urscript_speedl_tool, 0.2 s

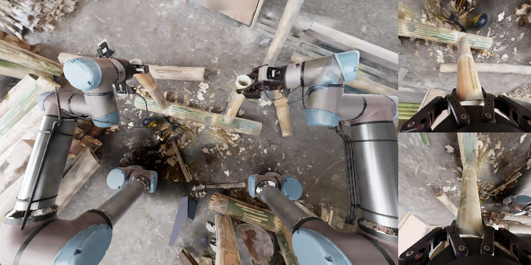R 166 501 339, -70 66 29, -39 -1 -92, 65. L -283 507 438, 6 72 69, -100 1 8, 64. Camera 969, -2 97 25, 100 2 0

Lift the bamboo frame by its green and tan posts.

speedl(in_tool([0.020, -0.011, -0.013, -0.04, 0.01, -0.01]), a=5) # right
rq_move(184) # right
speedl(in_tool([0.013, -0.023, 0.001, 0.00, 0.00, 0.00]), a=5) # left
rq_move(187) # left
